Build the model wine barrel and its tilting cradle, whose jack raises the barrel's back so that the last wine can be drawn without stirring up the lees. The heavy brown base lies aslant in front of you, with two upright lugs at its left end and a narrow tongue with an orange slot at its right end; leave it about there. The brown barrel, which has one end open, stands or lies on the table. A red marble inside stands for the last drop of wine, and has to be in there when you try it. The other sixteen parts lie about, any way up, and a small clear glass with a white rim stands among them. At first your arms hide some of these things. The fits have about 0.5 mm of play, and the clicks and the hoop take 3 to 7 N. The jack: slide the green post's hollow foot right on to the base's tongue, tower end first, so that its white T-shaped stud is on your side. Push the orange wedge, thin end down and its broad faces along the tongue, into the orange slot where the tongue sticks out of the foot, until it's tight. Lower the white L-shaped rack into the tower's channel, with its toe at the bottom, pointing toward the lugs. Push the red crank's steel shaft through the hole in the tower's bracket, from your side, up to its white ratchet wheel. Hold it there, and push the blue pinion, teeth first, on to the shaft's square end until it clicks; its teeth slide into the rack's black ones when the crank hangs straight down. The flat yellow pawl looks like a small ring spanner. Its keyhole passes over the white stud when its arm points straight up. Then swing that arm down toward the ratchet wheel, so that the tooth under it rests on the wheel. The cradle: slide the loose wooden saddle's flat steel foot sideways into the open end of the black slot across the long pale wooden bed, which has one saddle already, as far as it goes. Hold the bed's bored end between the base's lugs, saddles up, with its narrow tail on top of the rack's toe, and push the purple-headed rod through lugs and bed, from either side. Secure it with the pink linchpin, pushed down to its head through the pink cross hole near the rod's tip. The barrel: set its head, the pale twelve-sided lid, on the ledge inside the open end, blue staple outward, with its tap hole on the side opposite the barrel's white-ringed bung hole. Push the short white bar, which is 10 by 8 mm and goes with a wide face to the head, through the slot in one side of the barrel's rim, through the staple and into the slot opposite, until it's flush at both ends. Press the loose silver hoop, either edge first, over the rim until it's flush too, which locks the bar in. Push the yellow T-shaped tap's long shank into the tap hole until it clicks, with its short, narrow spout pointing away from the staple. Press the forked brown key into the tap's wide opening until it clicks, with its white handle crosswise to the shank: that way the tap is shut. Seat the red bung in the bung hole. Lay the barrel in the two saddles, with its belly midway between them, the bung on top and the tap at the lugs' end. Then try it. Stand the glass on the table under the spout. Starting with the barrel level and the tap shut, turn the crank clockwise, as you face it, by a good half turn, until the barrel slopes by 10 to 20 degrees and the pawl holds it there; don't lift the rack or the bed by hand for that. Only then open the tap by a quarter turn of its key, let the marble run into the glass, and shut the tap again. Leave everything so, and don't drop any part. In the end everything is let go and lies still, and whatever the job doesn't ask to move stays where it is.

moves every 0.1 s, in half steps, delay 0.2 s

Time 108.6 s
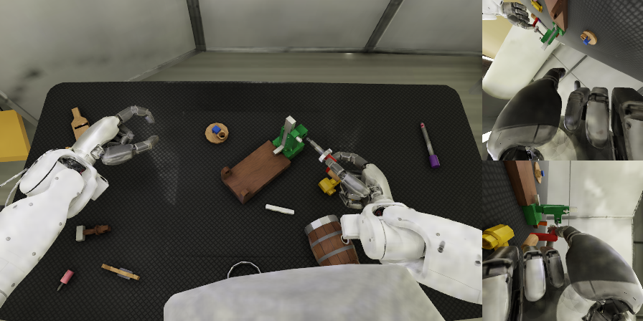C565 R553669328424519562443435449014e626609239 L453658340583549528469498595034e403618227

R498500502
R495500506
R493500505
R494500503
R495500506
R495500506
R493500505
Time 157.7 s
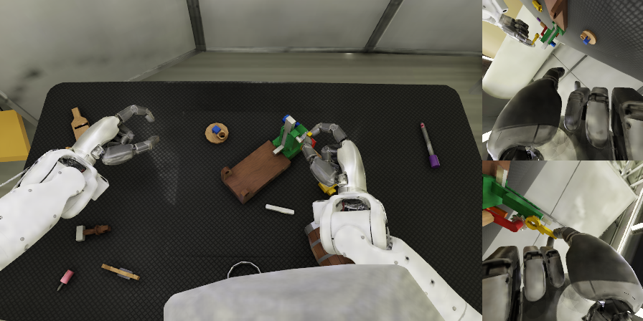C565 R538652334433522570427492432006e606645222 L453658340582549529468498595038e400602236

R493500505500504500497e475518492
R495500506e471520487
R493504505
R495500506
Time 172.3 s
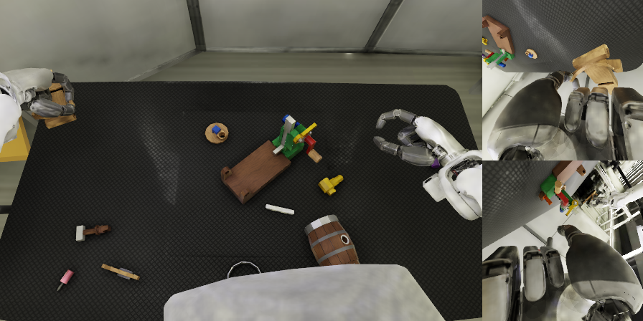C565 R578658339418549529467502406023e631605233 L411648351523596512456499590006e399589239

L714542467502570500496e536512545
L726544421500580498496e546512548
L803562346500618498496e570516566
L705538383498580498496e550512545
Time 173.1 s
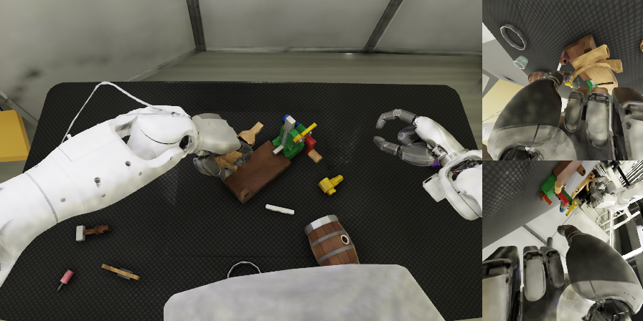C565 R578658339418549529467502406023e631605233 L499666321521597485562498578006e417594258

hold
hold
hold
L500502500502500498496
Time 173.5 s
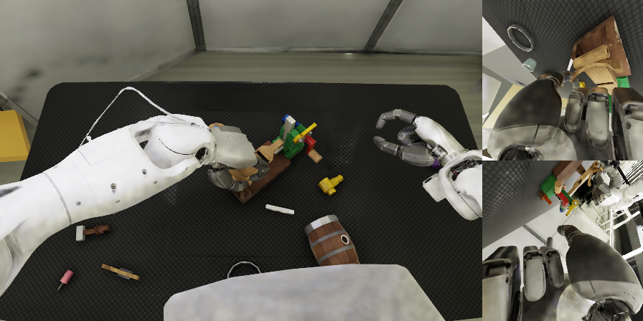C565 R578658339418549529467502406023e631605233 L507668313520596481573498569006e420595260

L498506500502500496496
L496508500502498496496
L498508500
L500508500
L500508500
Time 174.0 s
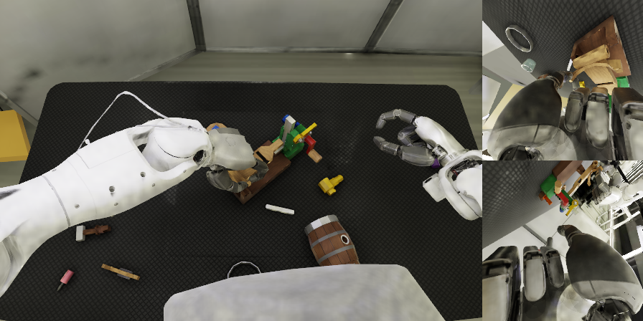C565 R578658339418549529467502406023e631605233 L507669313522596483572496569006e419596260

L500504500
L502504500
L502508500
L500508500
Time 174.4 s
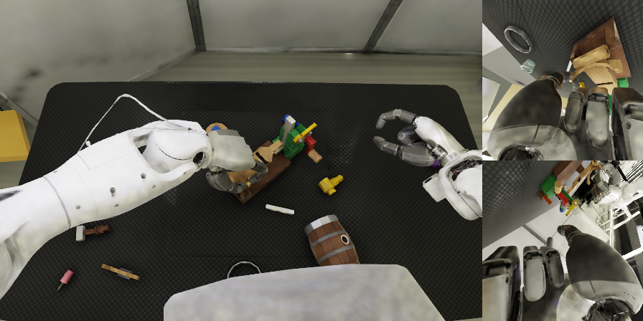C565 R578658339418549529467502406023e631605233 L506670313522596483572496569006e419596260

L500506500
L500506500
L500506500
L502508500
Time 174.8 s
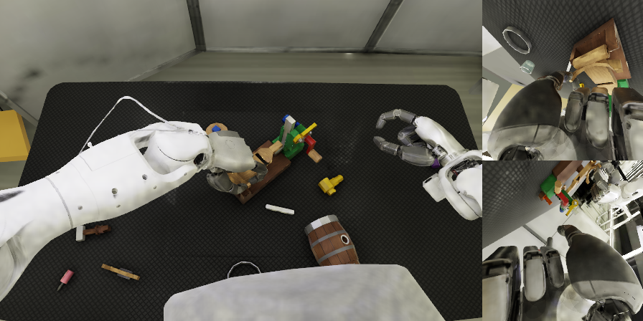C565 R578658339418549529467502406023e631605233 L506671313522596483572496569006e420597260

L502508500
L500508500
L500508500
L500508500
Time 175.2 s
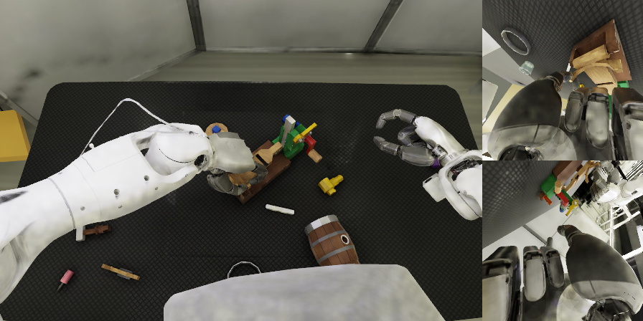C565 R578658339418549529467502406023e631605233 L507673313522596483572496569006e420597260

L500508500
L502508500
L502508500
L500508500
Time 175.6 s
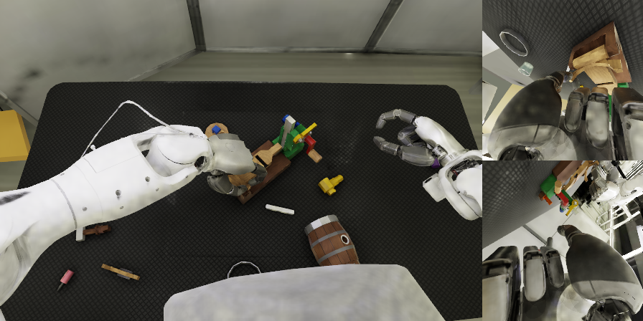C565 R578658339418549529467502406023e631605233 L506675313522596483572496569006e421598260

L500508500
Le504492504
Le502490504
hold
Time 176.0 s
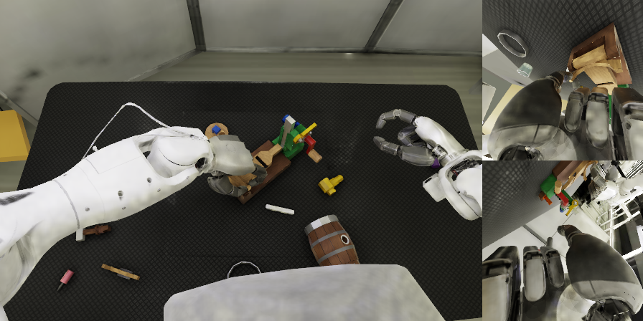C565 R578658339418549529467502406023e631605233 L507676313522596483572496569006e421599260

hold
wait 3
L500498500502500500514
L500498502500500500507
L498498504500500500510
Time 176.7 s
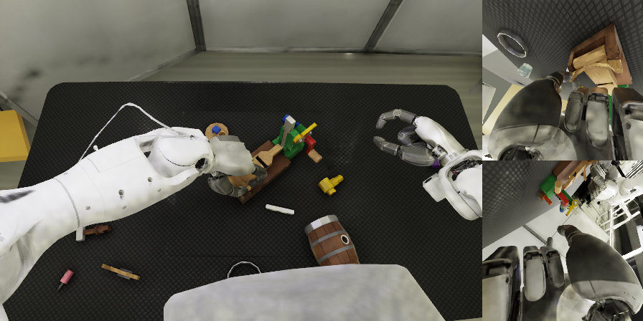C565 R578658339418549529467502406023e631605233 L507676313522596483572496569006e421598261

L498498502500502500507
L498496502
L498494502
L496488504
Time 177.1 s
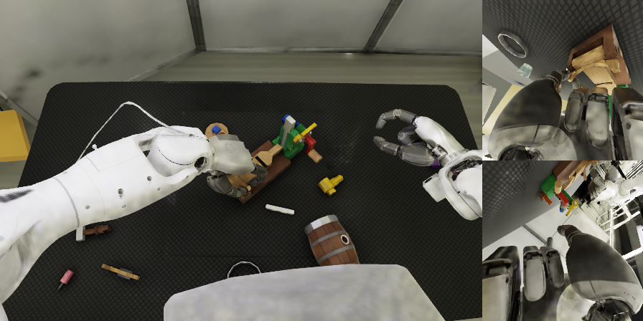C565 R578658339418549529467502406023e631605233 L506676313522596483572496569015e421597261

L493480505
L491468507500498500507
L489458509500498500507
L492426505
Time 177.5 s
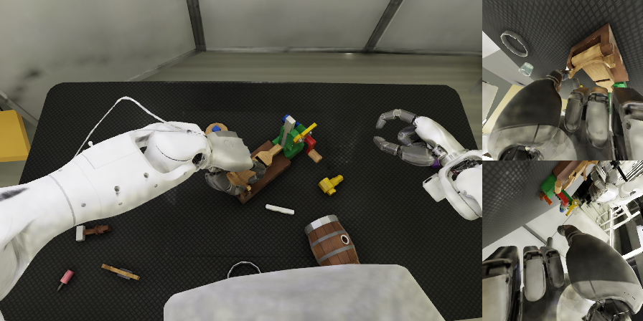C565 R578658339418549529467502406023e631605233 L505673314522596483572496569017e420595261

L498398502
L498434504
L498484502
hold
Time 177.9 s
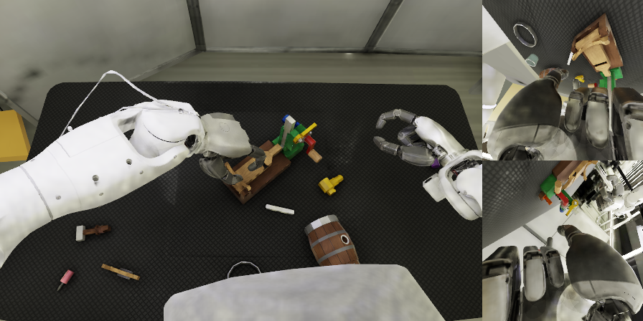C565 R578658339418549529467502406023e631605232 L504657315522596483572495569021e417590259

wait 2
R508504503500504498500e500500500
R527516508496516498500e502502496
R553530515490532497500e505502490
R579544515486546497500e505504486
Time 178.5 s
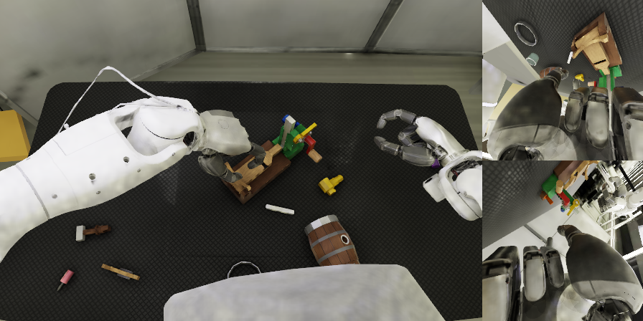C565 R579659339419550532464501407023e631605232 L504657315522596483572495569021e417589259

R600554509482556496500e508504483
R613562496480562496500e508502481
R620564480478564498500e508502481
R618564464476564500500e508502481
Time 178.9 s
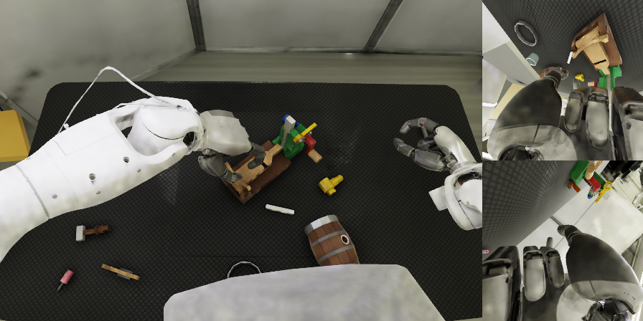C565 R594667342433555549438494422023e632606230 L504657315522596483572495569021e417589259

R608558453476560500500e508500481
R589550450480550502500e505500484
R566538456486538503500e505500488
R539522471492522501500e503500492
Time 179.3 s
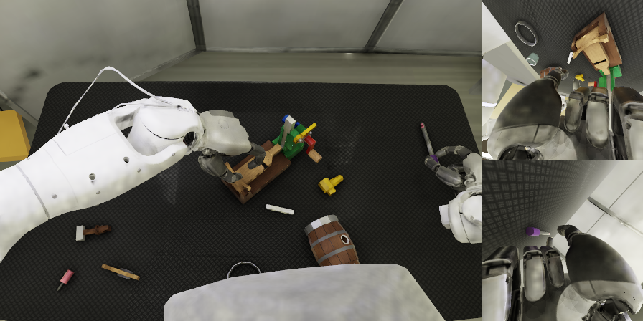C565 R622682334464567565408483465023e634606225 L504657315522596483572495569021e417589259

R515508489496508500500e500500498
hold
hold
hold
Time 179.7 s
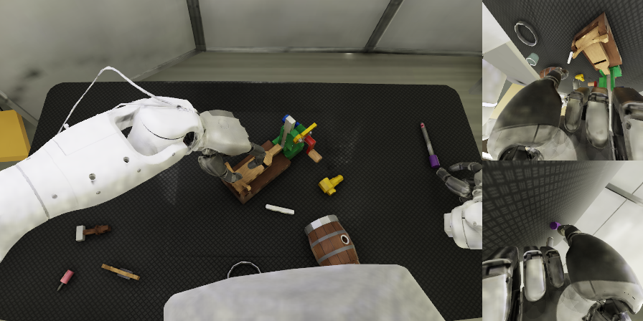C565 R629686329472570566404481480023e634606224 L504657315522596483572495569021e417589259

hold
R495506508500500500510
R493514515500502500510
R490518519500502500505
R490518519
R493516515
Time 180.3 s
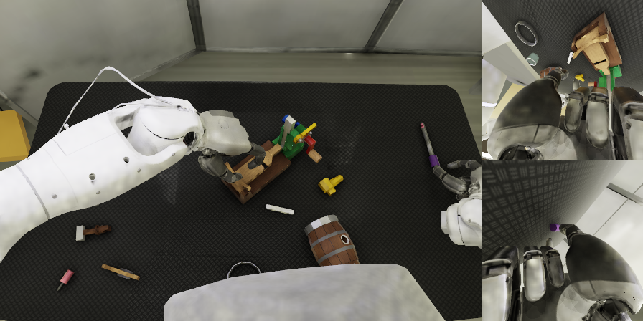C565 R628688331473570566404481480032e633607226 L504657315522596483572495569022e417589259

R493512513
R495508512500500500495
R495504510500500500495
R497502506500500500491
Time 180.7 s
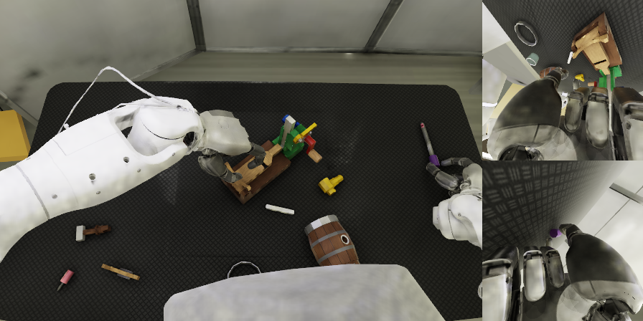C565 R627691334473571566404482481032e631610229 L504657315522596483572495569022e417589259

R500500504500500500493
R502500502500500500491
R500500502500500500494
R498500502500500500485
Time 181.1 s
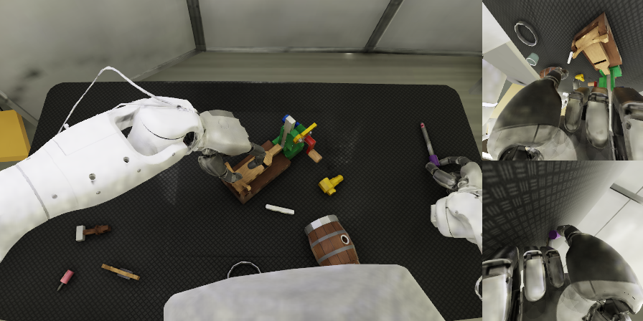C565 R626691335474571566404482481020e630611230 L504657315522596483572495569022e417589259

R498500502500500500486
R498498500500500500486
R498500500500500500486
R502490500
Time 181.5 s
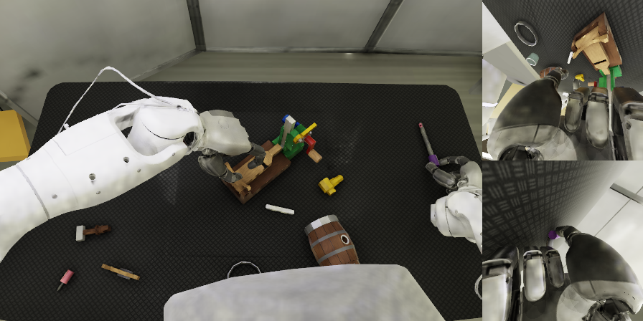C565 R626691335473571566404482481017e630611231 L504657315522596483572495569022e417589259

R500480500
R500438500
R500402500e526442478
R504386502e526438474
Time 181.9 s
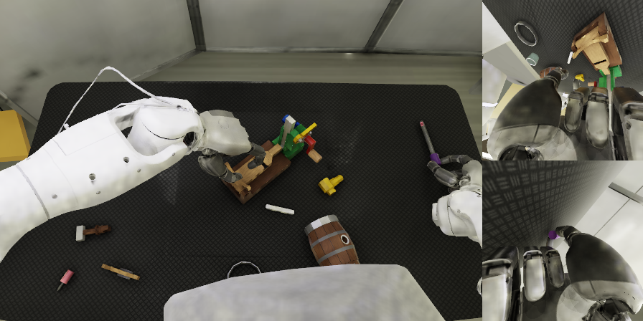C565 R626687335473571566404482481017e631608229 L504657315522596483572495569022e417589259

R504386502
R502434500
R502482500
hold
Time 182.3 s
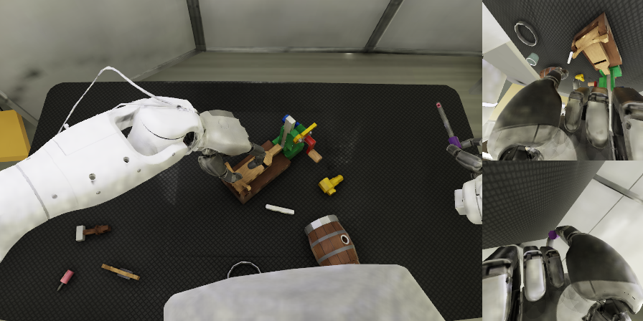C565 R626666335473571566404482481017e636598224 L504657315522596483572495569022e416589259

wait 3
L506494501507502493500e494508495
L520476504520504478500e480526480
L525448508536502461500e463542463
L515424511546500454500e454548448
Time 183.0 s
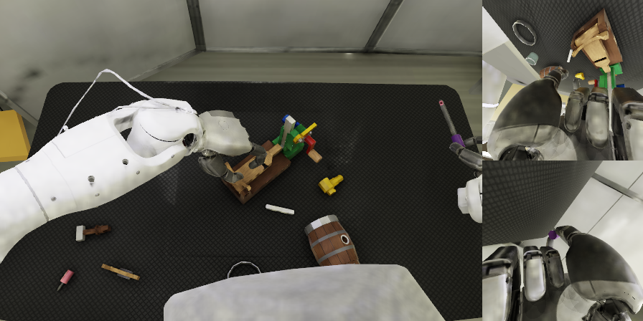C565 R626665335474571566404482481017e636598224 L505656315524596485572493569022e416589258

L499412510550498456500e455544442
L488418505545498464500e463532447
L486446501528498478500e477516464
L492480501511498491500e491506485
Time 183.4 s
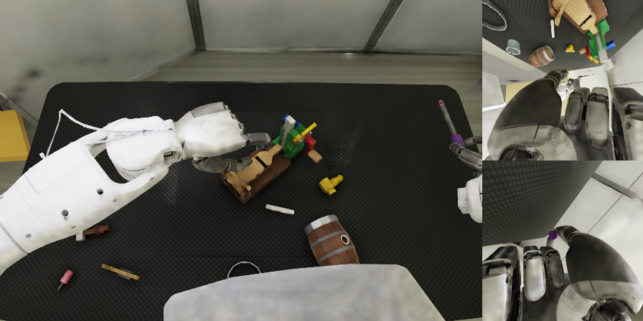C565 R626665335474571566404482481017e636598224 L508639317555582518563446556022e407599248

hold
hold
hold
hold
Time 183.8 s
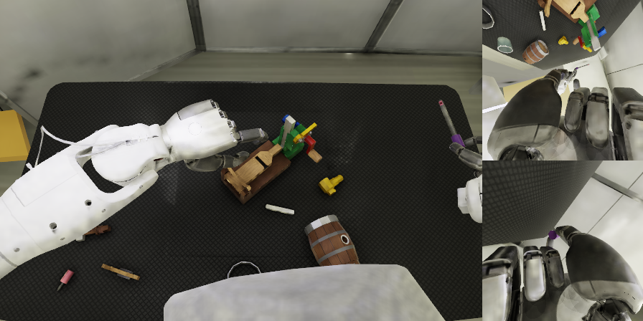C565 R626665335474571566404482481017e636598224 L507634317560576525559437551022e404601244

R488500503500498504490e500500502
R453496508499492514490e497498510
R407490512496486526490e494496518
R364480514493478534490e492494525
R333468509492472541490e489488533
R313452498490468545490e487484535
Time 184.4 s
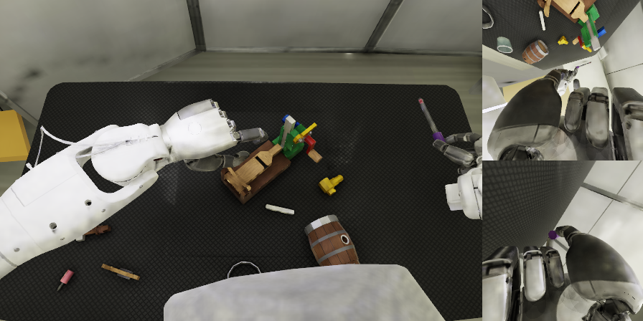C565 R611664337459568561409468474017e635597227 L506634317560576525558437551022e404601244

R307438485490464547490e487480537
R310430469490462547490e485476535
R323426456488464543490e485474533
R348428450489466537490e485474529
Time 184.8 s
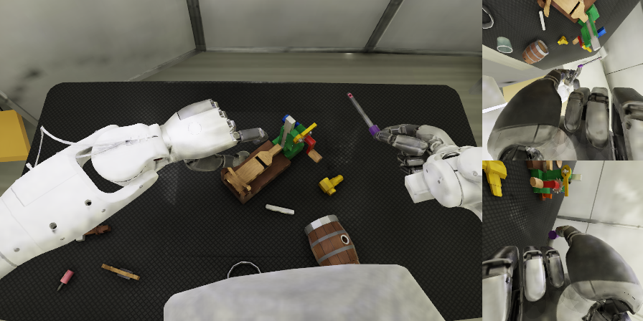C565 R572653335425551541434437459017e632593234 L506634317560576525558437551022e404601244

R378436451489472531490e488476525
R413450458492480521490e490482517
R450470476497488512490e493488509
R481488492499494506490e498496504
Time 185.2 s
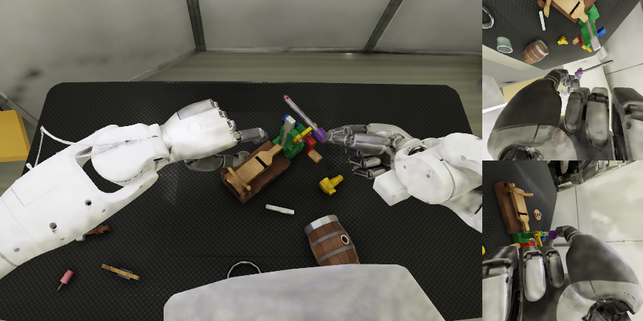C565 R542639325407532519463420453016e630589239 L506634317560576525558437551022e404601244

R496496498
hold
hold
hold
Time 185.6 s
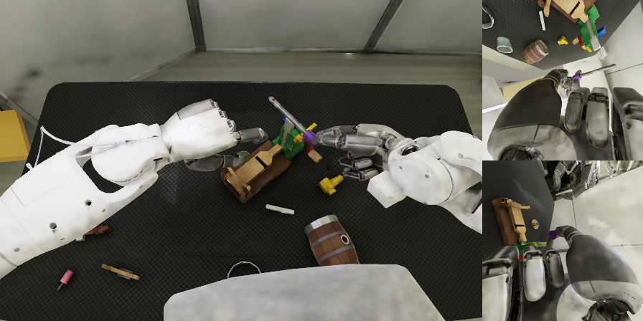C565 R537637322405528514468418452016e628588242 L506634317560576525558437551022e404601244

R455508492498496504490e484506525
R370522471493490511490e450520566
R353526459491488511490e442526571
R422514473495492506490e467516535
R482502494
hold
